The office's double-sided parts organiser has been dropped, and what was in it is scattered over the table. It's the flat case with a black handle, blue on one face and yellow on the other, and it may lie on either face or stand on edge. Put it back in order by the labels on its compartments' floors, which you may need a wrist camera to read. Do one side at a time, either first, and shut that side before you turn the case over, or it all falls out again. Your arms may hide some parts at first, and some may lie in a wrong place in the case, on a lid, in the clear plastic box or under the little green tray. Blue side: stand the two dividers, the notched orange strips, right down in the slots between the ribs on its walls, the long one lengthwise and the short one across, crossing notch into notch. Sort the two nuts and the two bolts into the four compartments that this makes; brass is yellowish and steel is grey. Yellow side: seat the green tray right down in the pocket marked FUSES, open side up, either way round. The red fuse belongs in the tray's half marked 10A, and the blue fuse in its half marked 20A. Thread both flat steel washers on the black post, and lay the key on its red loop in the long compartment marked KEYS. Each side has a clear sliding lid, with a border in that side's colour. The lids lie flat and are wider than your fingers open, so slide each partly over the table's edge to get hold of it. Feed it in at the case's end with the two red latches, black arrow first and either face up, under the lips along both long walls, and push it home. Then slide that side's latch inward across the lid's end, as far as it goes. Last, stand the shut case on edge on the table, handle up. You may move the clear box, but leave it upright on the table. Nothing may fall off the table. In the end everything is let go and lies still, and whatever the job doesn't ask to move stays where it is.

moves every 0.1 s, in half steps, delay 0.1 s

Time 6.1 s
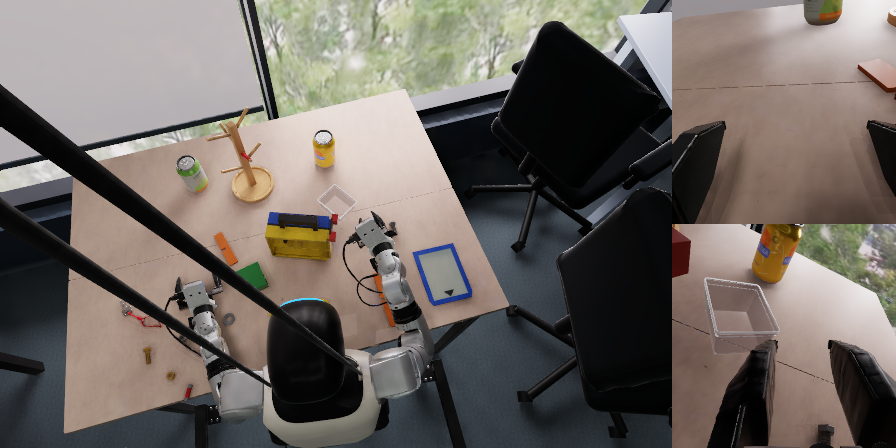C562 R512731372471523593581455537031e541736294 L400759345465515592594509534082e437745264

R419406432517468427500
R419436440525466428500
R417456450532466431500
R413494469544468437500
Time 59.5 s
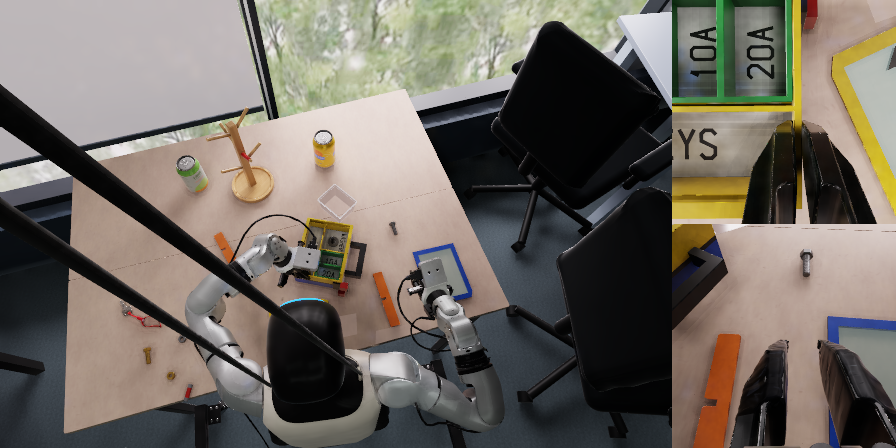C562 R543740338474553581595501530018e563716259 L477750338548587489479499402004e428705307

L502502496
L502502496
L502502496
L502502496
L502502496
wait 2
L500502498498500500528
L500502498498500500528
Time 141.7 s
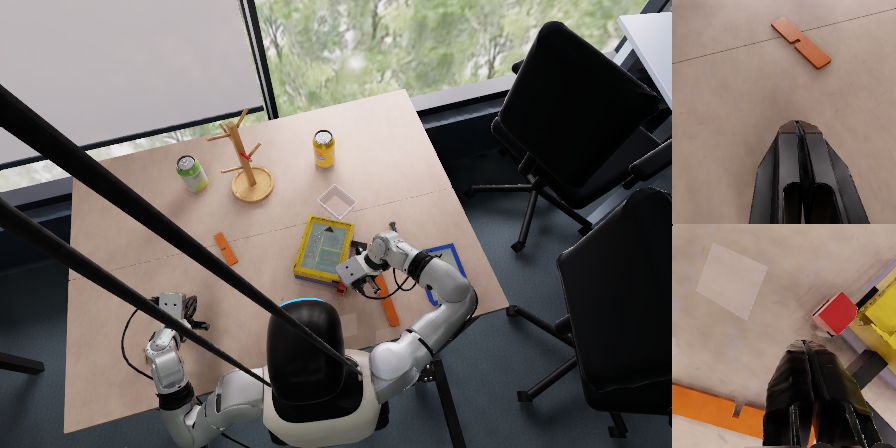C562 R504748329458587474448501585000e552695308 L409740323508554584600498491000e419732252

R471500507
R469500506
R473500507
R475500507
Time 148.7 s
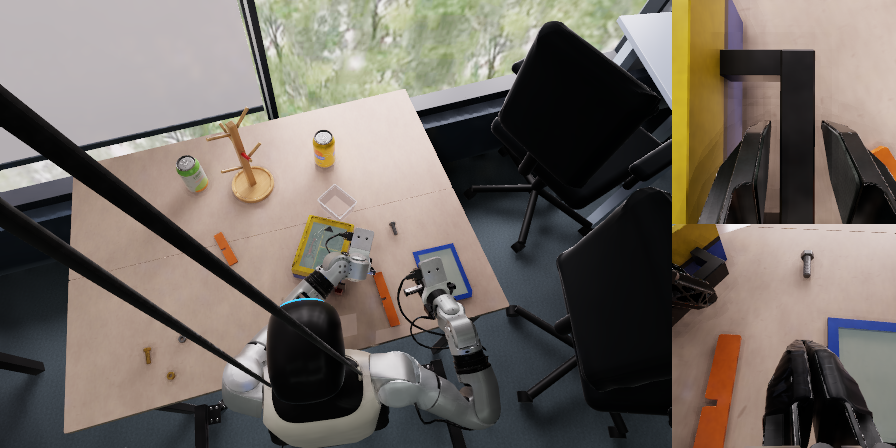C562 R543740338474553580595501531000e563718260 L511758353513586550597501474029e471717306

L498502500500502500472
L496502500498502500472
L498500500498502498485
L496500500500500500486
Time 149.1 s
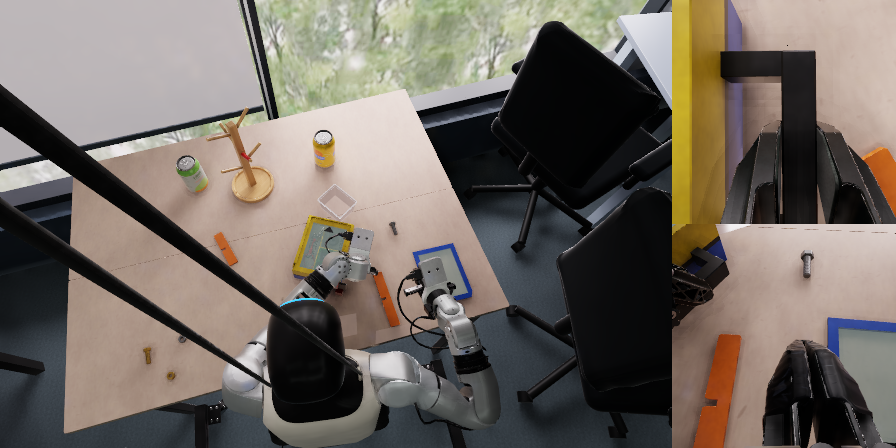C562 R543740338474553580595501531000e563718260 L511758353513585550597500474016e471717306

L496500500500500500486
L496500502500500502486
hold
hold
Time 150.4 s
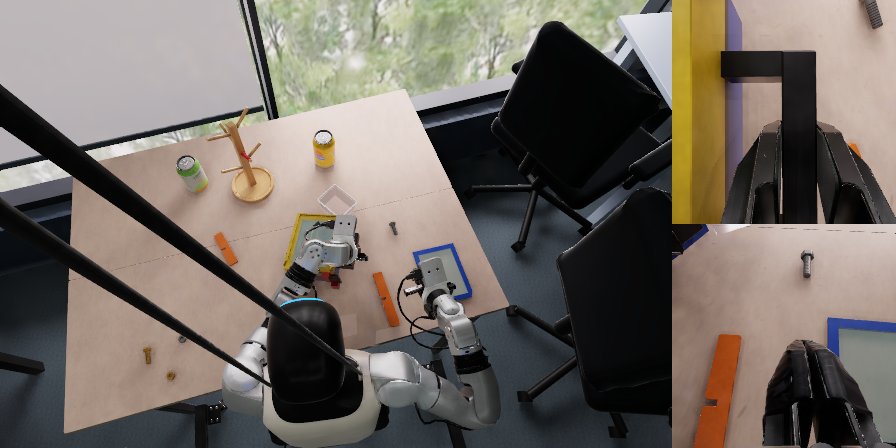C562 R543740338474553580595501531000e563718260 L506744356530584545595475482016e465718309

L471418523495488441490
L467422522495488441490
L465422522497488439490
L461426520499490439490e484508498
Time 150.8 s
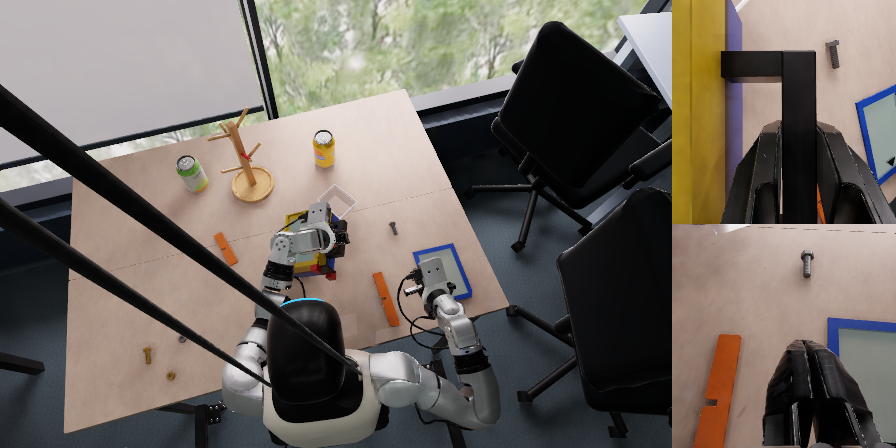C562 R543740338474553580595501531000e563718260 L499734360551574544584446494016e458719310

L457430519501490438490e490508499
L451436520503488438490
L445442520503486440490
L443444519505488440490
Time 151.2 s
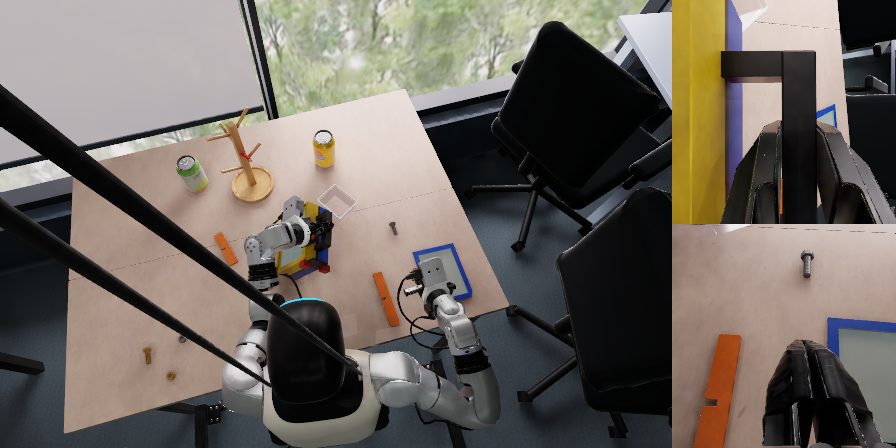C562 R543740338474553580595501531000e563718260 L490727363568556548563422503016e455721309

L444444515509488439490
L444452513510490437490e481510494
L442458511510490437490
L434472510511488439490
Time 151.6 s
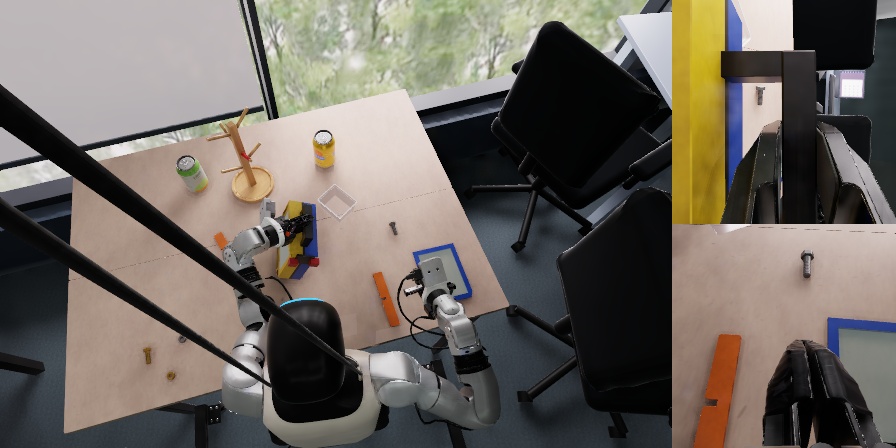C562 R543740338474553580595501531000e563718260 L479722366577532555534406508016e449724307

L431486508511486441490
L453494506511490455490
L473504505508496471490
L492510503506500487490
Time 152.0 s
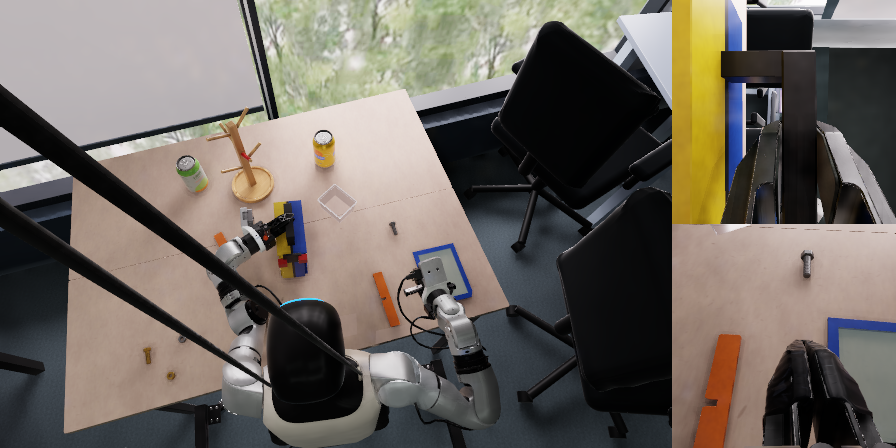C562 R543740338474553580595501531000e563718260 L469722367578506562504400505016e444727305

L500514500503500494490
L504512500
L504510500
L504508500
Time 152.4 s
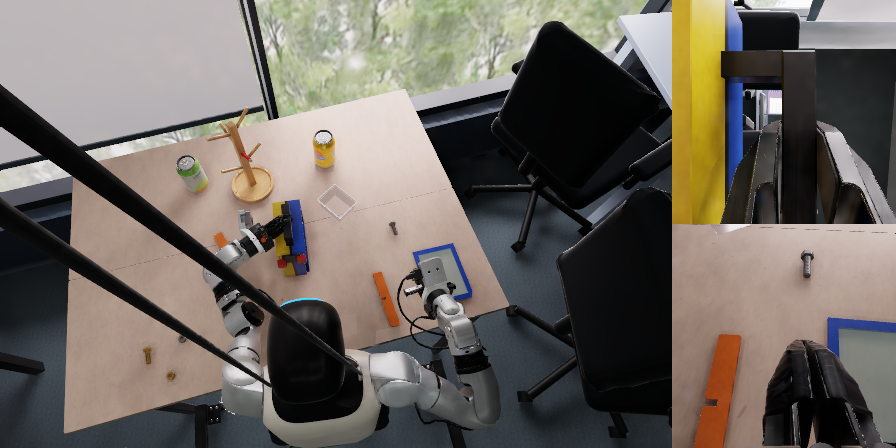C562 R543740338474553580595501531000e563718260 L468723367578500562500400501016e442727304

L504508500
L504508500
L502508500
L502508500
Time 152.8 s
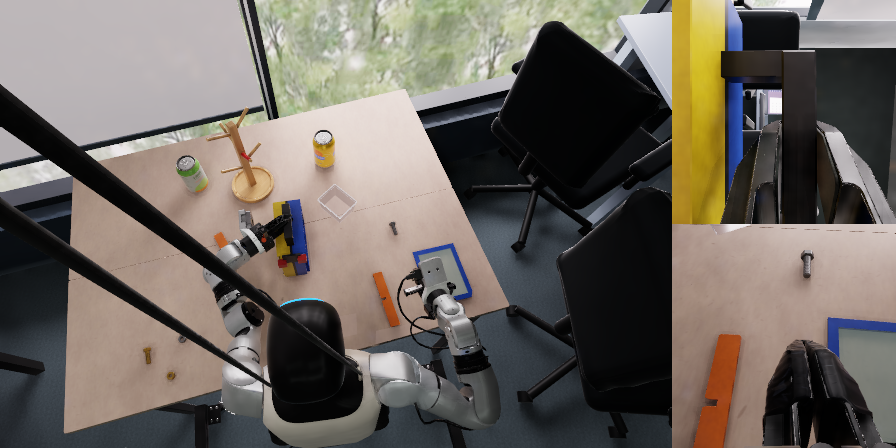C562 R543740338474553580595501531000e563718260 L468723367578500562500400501016e442727304

L502506500
L502506500
L502506498
L502504498
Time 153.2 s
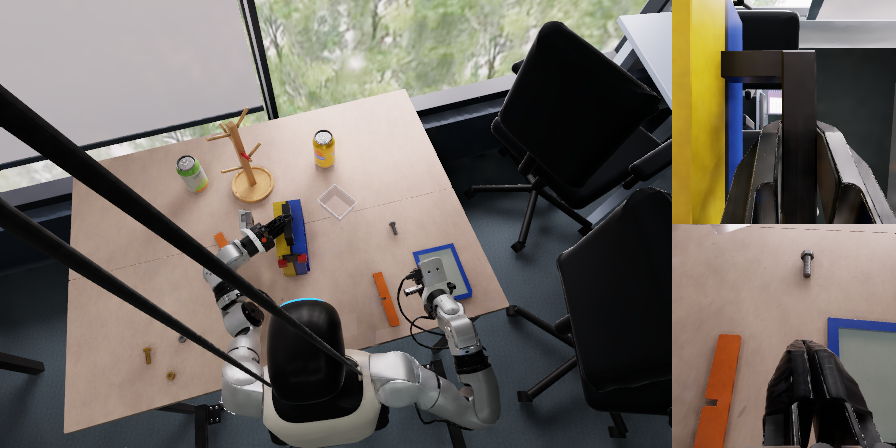C562 R543740338474553580595501531000e563718260 L468723367578500562500400501016e442727304

L502504498
L502504498
L500504498
L500504500
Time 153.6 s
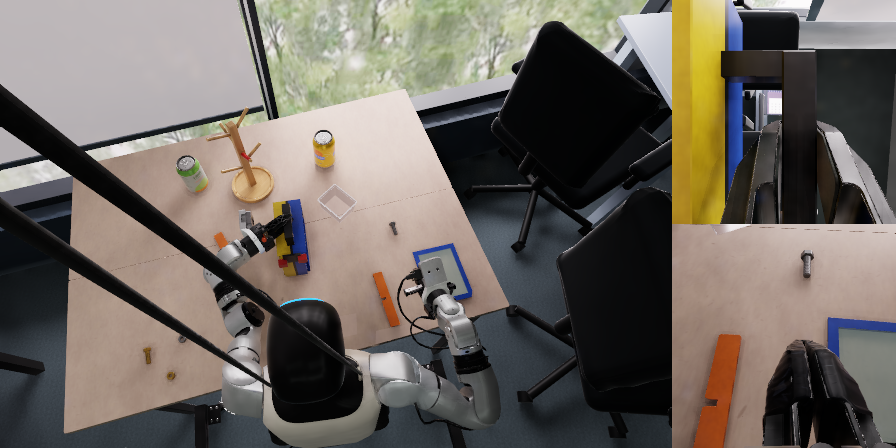C562 R543740338474553580595501531000e563718260 L468723367578500562499400501016e442727304

hold
R500500500500500500530 L500502500500500500514
R500500500500500500530 L500502500500500500513
R500500500500500500522 L500500500500500500510
L498492502
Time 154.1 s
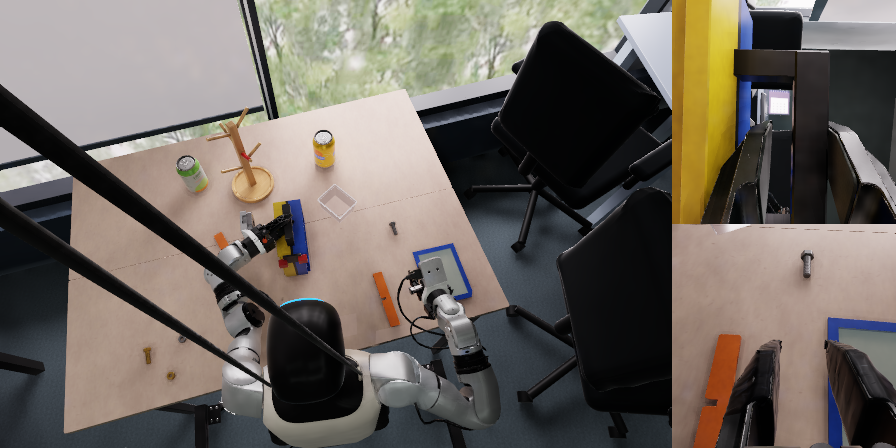C562 R543740338474553580595501531026e563718260 L468724367578501562499400503027e442727304

L498492502
L498492502
L498494502
L498494500
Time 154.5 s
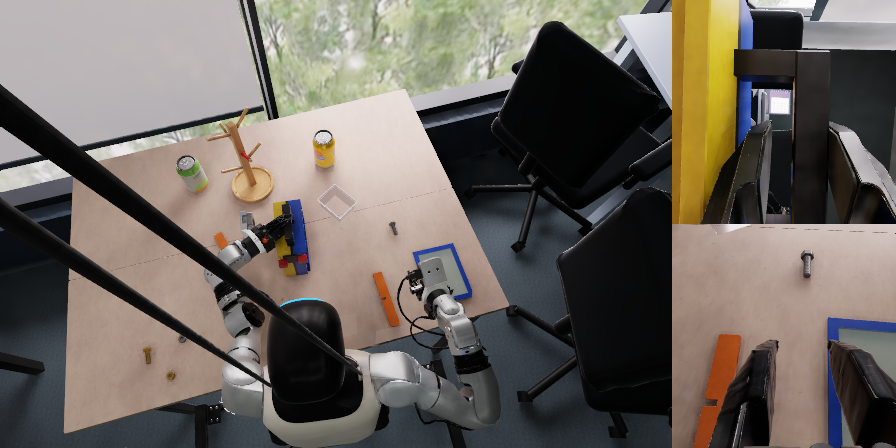C562 R543740338474553580595501531030e563718260 L468724367578502562500400503027e442727304

L498496500
L498496500
L498494500
L498496500
hold
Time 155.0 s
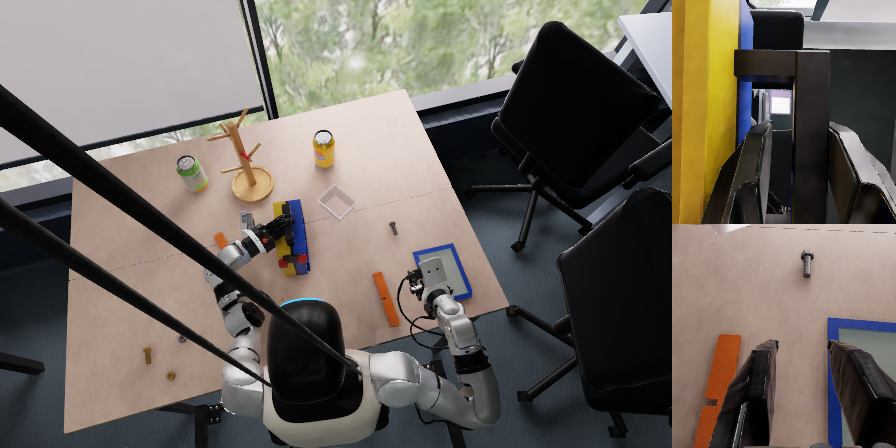C562 R543740338474553580595501531030e563718260 L468724367578502562500400503027e442727304

hold
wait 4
R467502510496474520500 L500492500502500498509
R433502520492448537500 L500486500500500498509
R407504551475450559500 L475488491500500500506
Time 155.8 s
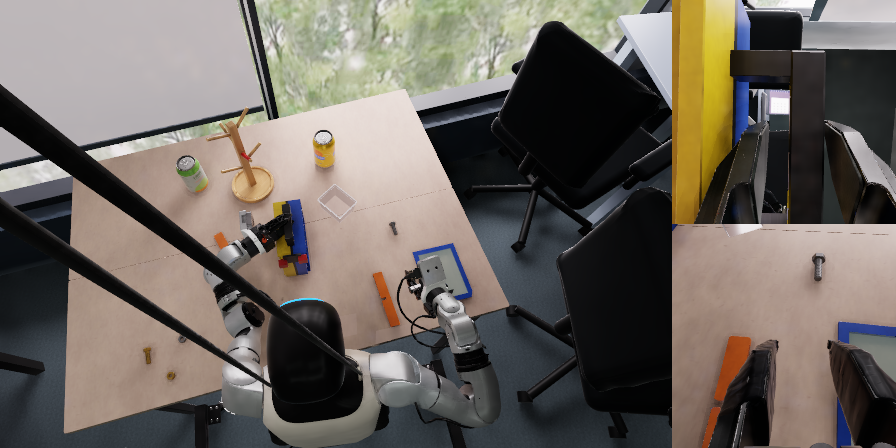C562 R539739339463552577592507540030e563718264 L468724367578501562500400503033e441727304

R400508575457462569500 L450492482
R385508583440480577500 L433496474500502502500
R382514579428490578500 L435502470498504504500
R371504565426498578500 L449514470494506513500
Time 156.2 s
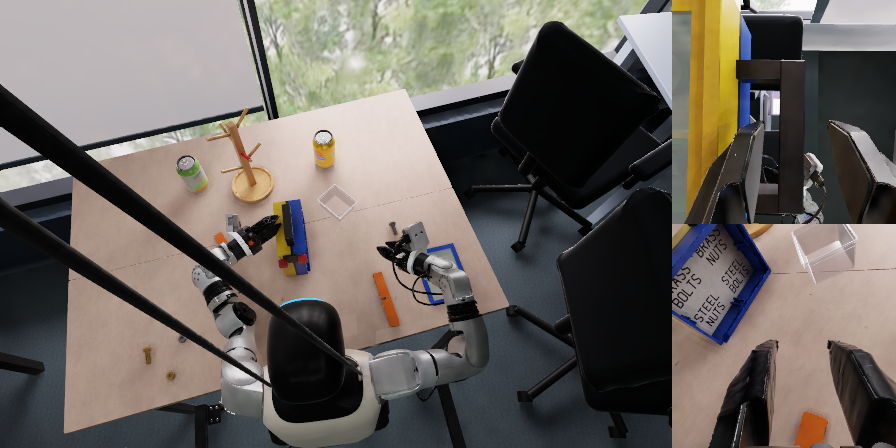C562 R520736355429540557570548553030e560719287 L459722364578503563502400503036e437726303

R366492557428502576500 L459522471491508521500
R359472538434506577500 L463528471491508525500
R354452527442510578500 L463530471489508527500
R380444512458510565500e387560517 L460532467490508529500
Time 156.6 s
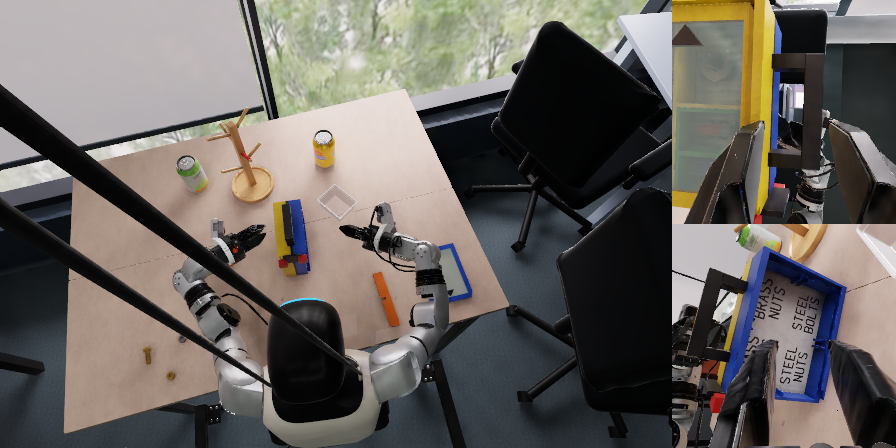C562 R495734365415525546538589523030e544725304 L450726359579516560515401507036e429722301

R411438505472512553500 L454534460490508533500
R433442502481514540500 L449534458492508535500
R432444496485512539500 L449530458492508535500
R458460499491508525500 L424536441492508549500
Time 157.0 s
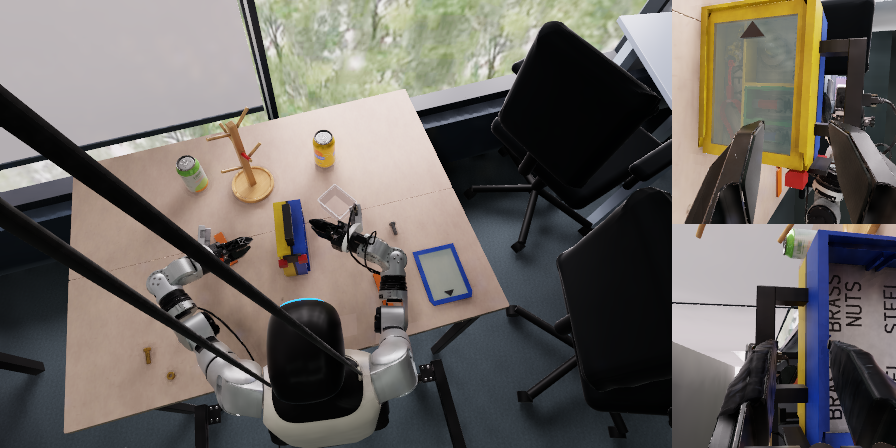C562 R477728365413507549508600501030e526734305 L441731353576535555535407511036e419717295

R482474500499502510500 L398544423492508566500
R492480497 L380540409496504580500
R487480494506496503500e471494505 L384532410500502583500
R487478494506496503500e467494506 L391514419510494584500
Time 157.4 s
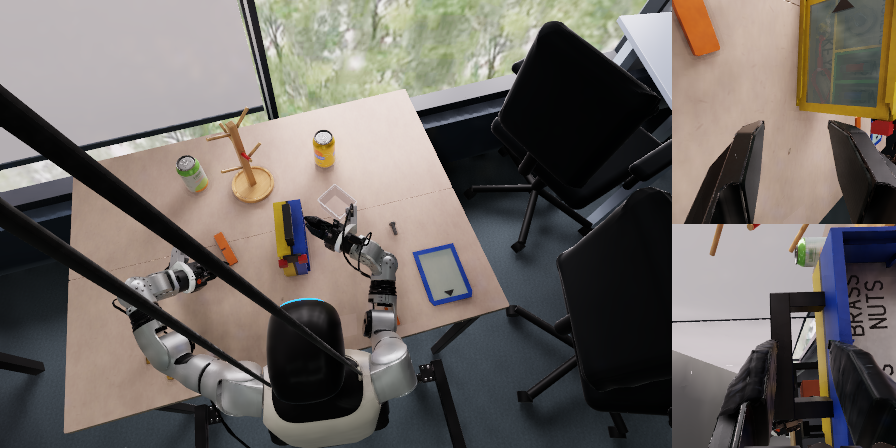C562 R476726366416504553502600496030e520736303 L423739338558566549569429513036e410710283

R485484492506494501500 L396500429520488587500e477470368
R495494495 L413494437527474582500e494500364
R491494495 L425486451532464582500
R489494495e473494503 L445486455536446569500
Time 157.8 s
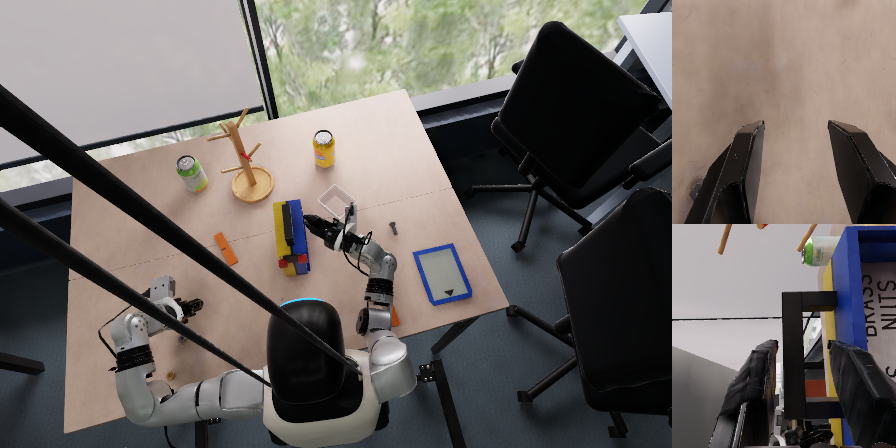C562 R475724366415502553501600498030e517735304 L407748319516585550593470520036e407710260

R492498497e469492504 L441498435528430566500
R500504500 L456510410518418551500
R506510503 L462516395513412542500
L468502428509438527500
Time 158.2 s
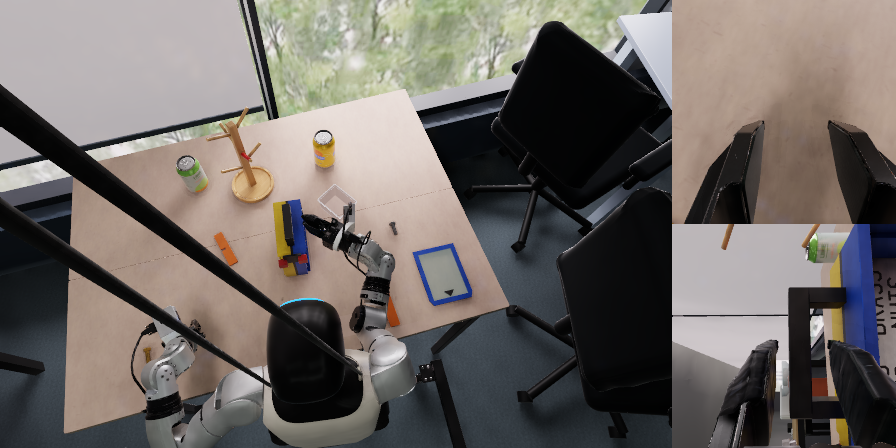C562 R474723366414501552500600499030e514734305 L403752306470577557584493553036e418724243

R496502498 L472492462504468519500e527504473
L475488487498490514500e495486489
L479496487497494508500
L481498488497494506500
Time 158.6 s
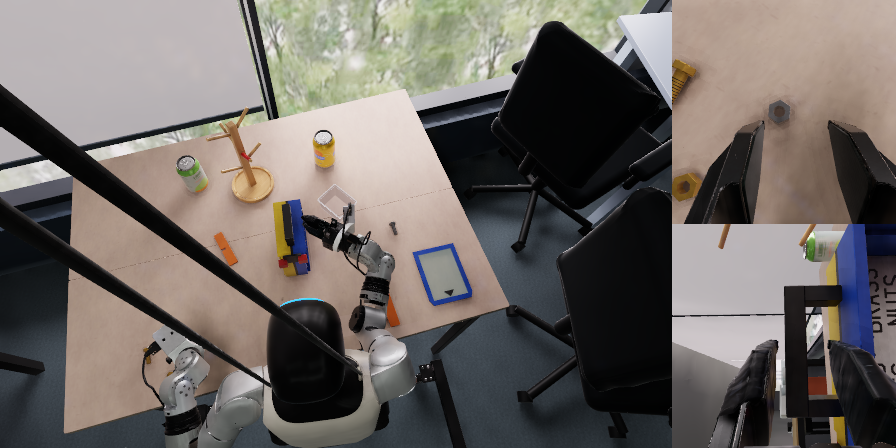C562 R474724365414501551500600498030e513734304 L401752301455572553574497567036e425728237

L481498488497494506500
L485498490497494506500
L491498495
L495500495
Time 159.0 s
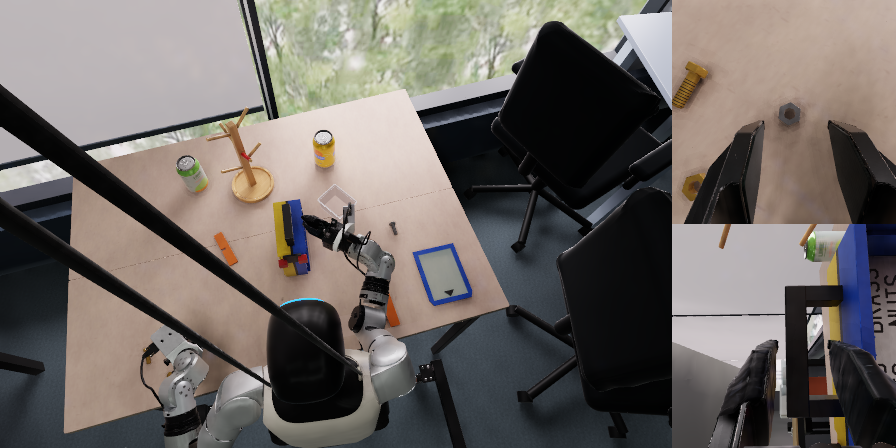C562 R474724365414501551500600498030e513734304 L400752300452571552573499569036e425727237

hold
hold
hold
hold
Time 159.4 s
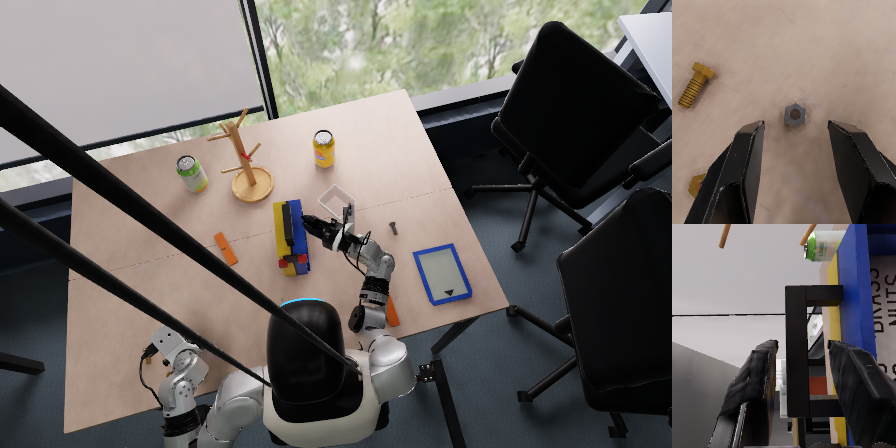C562 R474724365414501551500600498030e513734305 L399752299451571551572500569036e425727236

R479496506
R460494511500496500500
R452496510
R455502505
R460504499
